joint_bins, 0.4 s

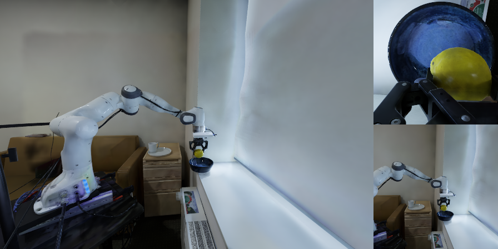R joints 16 56 -57 -88 50 116 -100, 624 -322 365, 0 -2 -100, -72 69 -2, 69. Camera -118 -785 702, 78 61 -13, 62 -79 2

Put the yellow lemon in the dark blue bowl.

121 133 130 140 129 123 134 84
